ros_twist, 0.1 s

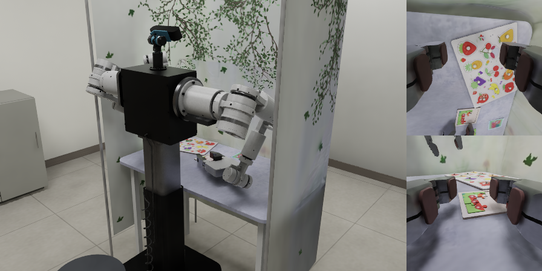R 417 91 40, 43 90 -9, 90 -43 -3, 68. L 442 434 117, 26 0 -97, 96 -3 26, 102. Camera -1083 -1141 869, 72 60 -34, 64 -77 0

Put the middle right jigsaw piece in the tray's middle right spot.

right_twist: {linear: {x: -0.008, y: -0.030, z: 0.014}, angular: {x: 0.10, y: 0.09, z: -0.17}}
right_gripper: {position: 0.068}
left_twist: {linear: {x: 0.000, y: 0.000, z: 0.000}, angular: {x: 0.00, y: 0.00, z: 0.00}}
left_gripper: {position: 0.102}
